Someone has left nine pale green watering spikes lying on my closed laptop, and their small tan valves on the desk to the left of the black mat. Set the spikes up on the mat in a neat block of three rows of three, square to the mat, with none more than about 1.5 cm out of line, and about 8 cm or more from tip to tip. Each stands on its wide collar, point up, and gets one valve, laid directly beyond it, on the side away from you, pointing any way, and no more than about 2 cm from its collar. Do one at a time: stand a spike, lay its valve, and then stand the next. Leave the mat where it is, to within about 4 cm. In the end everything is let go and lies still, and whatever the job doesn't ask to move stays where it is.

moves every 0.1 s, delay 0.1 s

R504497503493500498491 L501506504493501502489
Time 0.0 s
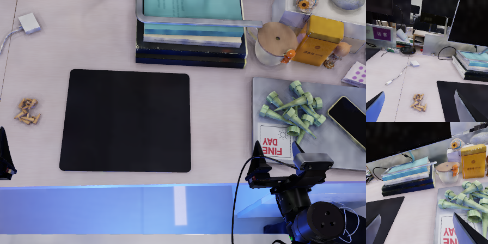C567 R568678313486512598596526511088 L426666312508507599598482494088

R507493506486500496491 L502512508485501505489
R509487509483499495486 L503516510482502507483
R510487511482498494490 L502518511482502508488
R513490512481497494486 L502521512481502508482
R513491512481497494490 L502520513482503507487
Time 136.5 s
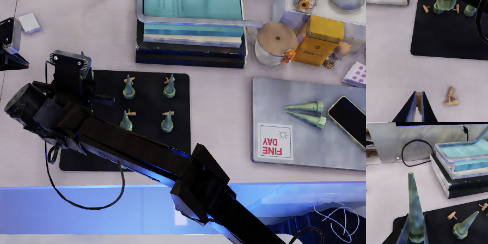C567 R467687356521534592598497479017 L432697362571570504507499400007

R500535502 L502501501500503494494
R502534501 L502500501500503494494
R502531502 L502500501500503495494
R501522502 L502500499500501496494
R502516502 L502501498
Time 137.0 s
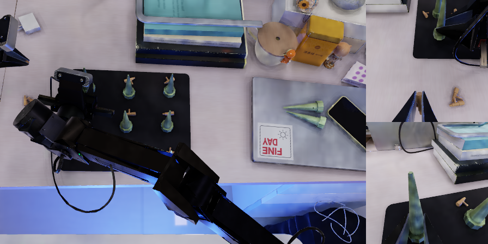C567 R466703356521533592598496479017 L432697363576565502502501400007

R503507502502501500524
R503502501501501500524 L501498500
R503500502501501499517 L501498500
R503499502
R502499502
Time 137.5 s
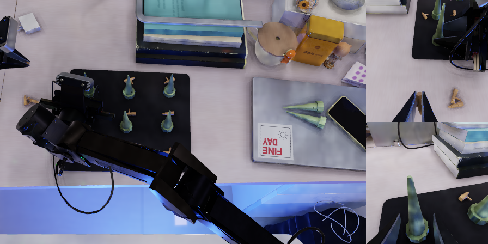C567 R466706356521533592598497479040 L432697363577564502502500400007

R502499502
R502499501
R500493496
R499488491
R498480484497500501500
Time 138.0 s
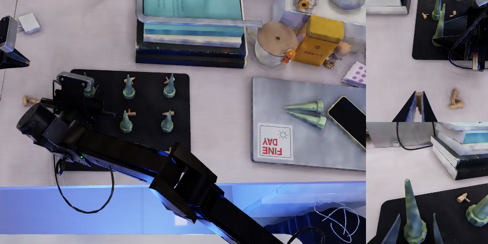C567 R467706356522532592597495478040 L432697363577564502502500400007

R497472481495500502500
R503467481491501503500
R510470482487500504500
R510481487489500503500
R512486492490500503500
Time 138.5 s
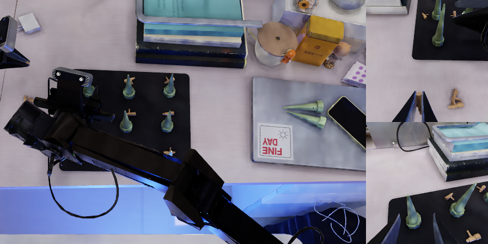C567 R468692349522542588597496478040 L432697363577564502502500400007

R514489494489500502500
R515487495489500502500
R509491496493500502500
R507494496494500502500
R506495495494500502500
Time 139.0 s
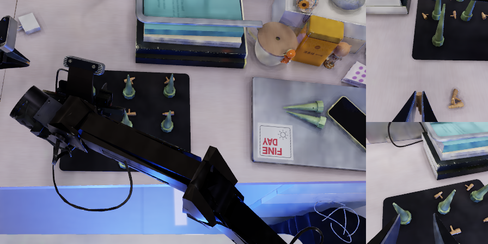C567 R473687347521553582597496478040 L432697363577564502502501400007

R508492496494500502500
R507491497495500502500
R506493497495500502500
R505495497495500502500
R506494497496500502500
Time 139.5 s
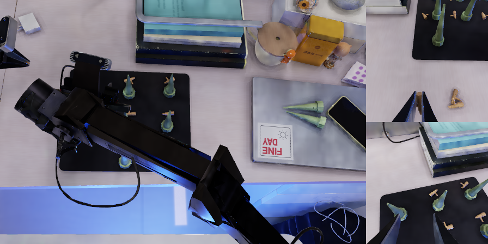C567 R476684346520559578597496478040 L432697363577564502502501400007

R505494497496500501500
R503497497
R501500498
R500501498
R500501498
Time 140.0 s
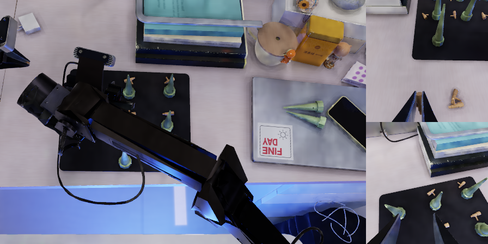C567 R478682346520561576597496478040 L432697363577564502502501400007

R500503498
R500502499
hold
hold
hold
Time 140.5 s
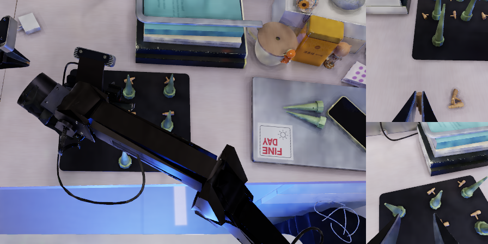C567 R478682346520563576597496478040 L432697363577564502502501400007

R512498499497497497500 L510502500
R525496498493495493500 L519504500
R532491499492493492500 L529506501
R535489500491492492500 L534506502
R535492499491492492500 L535507502
R534494497491491492500 L535507502
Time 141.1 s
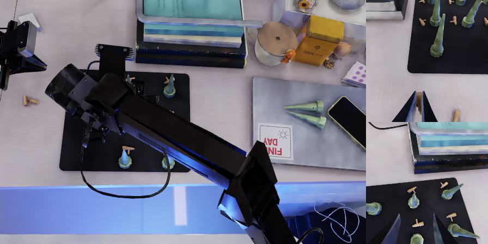C567 R492681345522569569598483486040 L443700362577564501502500400007

R534496497491491492500 L535508503
R534496498490490492500 L536509503
R534497498490490493500 L533512504
R535498498490490493500 L531513504
R535500498490490493500 L525512504
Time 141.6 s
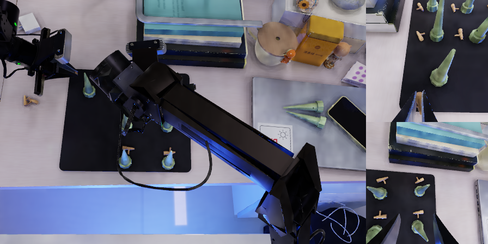C567 R509679344523577560595470502040 L459705362577564501502500400007

R534501498490489493500 L521511504
R534501497490489493500 L513509504
R534501497490489494500 L509508503
R535503497490489494500 L504507502499499501514
R535504497490488494500 L502506501499500501512
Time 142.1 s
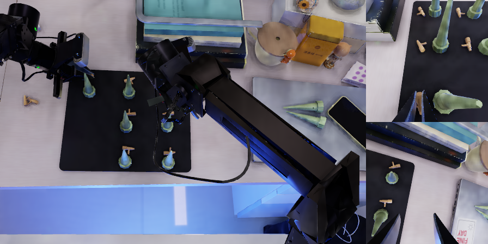C567 R527679343523584550590462520040 L467707363577563502502501400008

R534505497490488494500 L500506501499500501508
R533505497490488495500 L500505501
R533506497490488495495 L496500501
R534506497490487495495 L491495500
R534507497489487495500 L484488498
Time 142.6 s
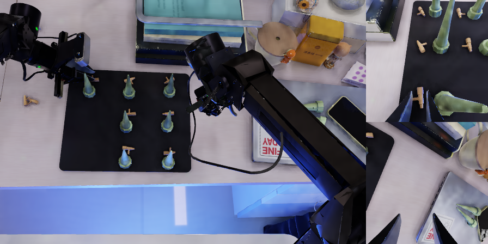C567 R545681342524589539582460540037 L467707363577563501502499400017

R534507497489487496500 L478482498501500502500
R533509496489487497500 L473479495504505508500
R533509496489487497500 L470481491506509515500
R533509496489486497500 L467488486505512519500
R533508496489486497500 L465493484504513519500
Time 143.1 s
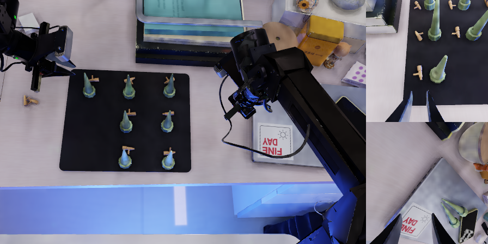C567 R563685342524593528572464559036 L456699361570571500496503400017

R533508495489486498500 L463501483504514519500
R533509495489487498500 L462506484504514519500
R533510496489487498500 L463510485503514519500
R533511496488486499500 L463513486503515518500
R533510497489486500500 L465517486502515518500
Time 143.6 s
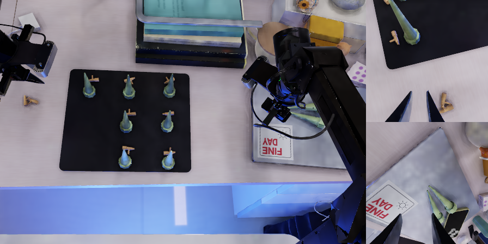C567 R581688340525596517559472576036 L439700354547588491474505404017

R532510497489486500500 L466518486501515518500
R519507497493490500500 L477511492501510513500
R515506497493491500500 L489504498501505506500
R516506498493491501500 L496500500501502502500
R519507497493492501500 L497500500
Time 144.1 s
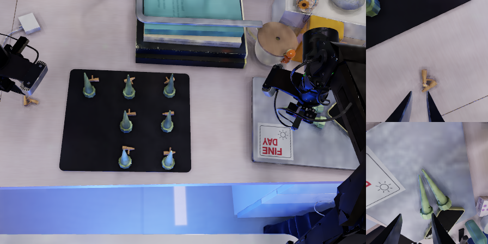C567 R593691340524597508546482587036 L430705350530594486459500409017

R512505498495494501500 L497500500
R508504499496494501500 L497500500
R508504498496494501500 L498500500
R508504498496495501500
R507503498496496501500
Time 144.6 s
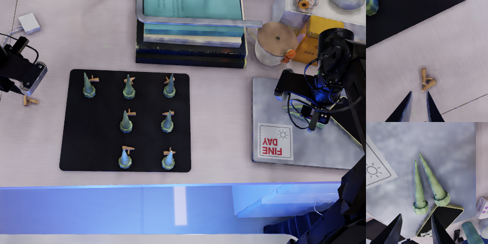C567 R600693339524597503540487591036 L430705350529595486458500409017

R505503498496496501500
R505504498496496501500
R506504498496496501500
R504503498497496502500
R501502498498497502500
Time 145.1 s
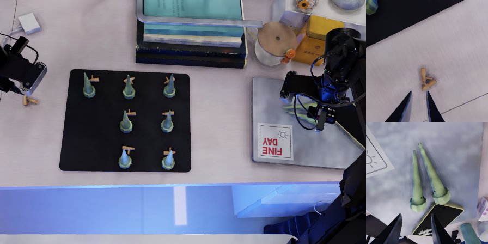C567 R604693339524597500536491593036 L429705350529595486458500409017

R499502499
R498502499
R497502499
R498502499
hold
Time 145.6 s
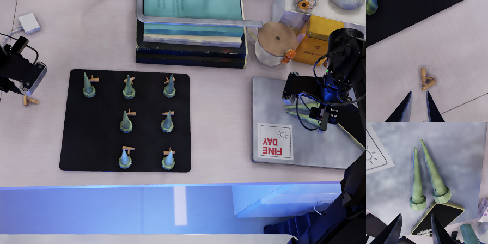C567 R604694339523597499534493594036 L429705350529595486458500409017

hold
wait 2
R501506500500501493500 L505504497502500504500
R502512500500501487500 L510509494503500507500
R504515502500502482500 L514513495504500508500
R506517504501502481500 L513515496505499509500
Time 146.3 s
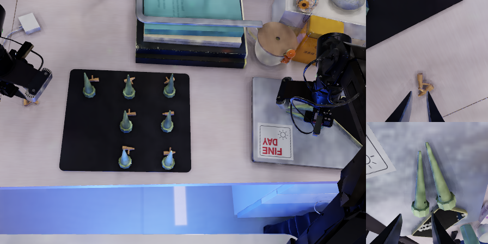C567 R603697338531595498532492594036 L432708348523597488457499410017

R505517503502502485500 L508515499504498507500
R505516503502502489500 L504513502503498504500
R505511504503502494500 L501511503
R504508503502502497500 L500509502
R503503502 L500506501
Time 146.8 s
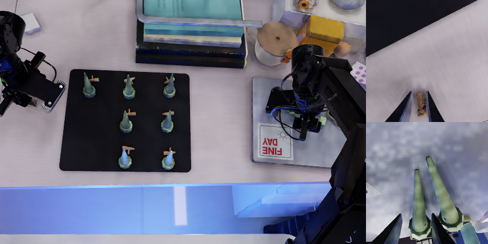C567 R604705339545589498532486594036 L435713347516598492457500410017

R503501501 L500505500
R503500501501501498473 L500504500499499500483
R503500501501501498473 L500504500499500500483
R503499500501501498485 L501504501500500500494
R502499500501501498492 L501504501500499500494
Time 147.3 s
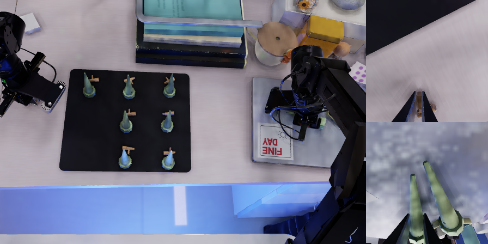C567 R604706339546589498532486594016 L434713347516598493458500409007

R502499500501500498492 L500504501500499500494
R501499500500500499492 L500504501
L501503501
L501503501
R500493500 L500501501
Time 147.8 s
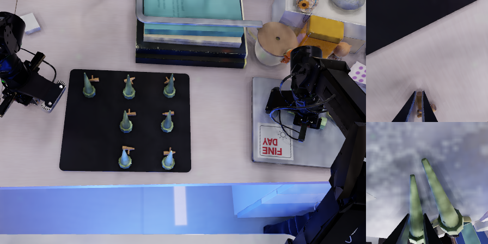C567 R605706339547588498532485593016 L434713347516598493458500409007

R500487501 L500500501
R500481501500500506490 L500496501
R499477500501499512490 L500493501500500499494
R498475499501498519490 L498489501498500497494
R495475499500497522490 L497486500497501495494
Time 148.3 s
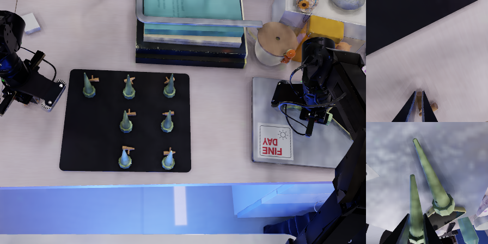C567 R605699340539592499534487593016 L435713348516598493458500409007

R494477498499497521490 L495487500496501494494
R493480498499497518490 L495488500496501494494
R493483498500497516490 L496490499497501495494
R494491498500497511490 L499492497498501496494
R494493499499498509490 L499493498498501496494
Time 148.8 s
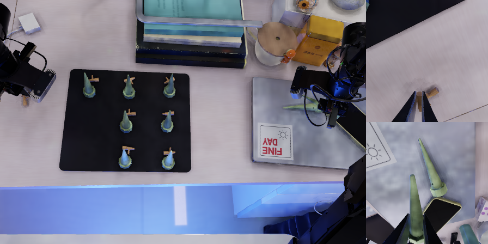C567 R605689339514599500535495594016 L431709349522597490459500409007

R495492500500498509490 L499493499498501496494
R495492500500498510490 L498493500498500497494
R495493500500498509490 L497493499498500497494
R495493500500498509490 L498493499498500497494
R495492500500498509490 L499493499498501497494
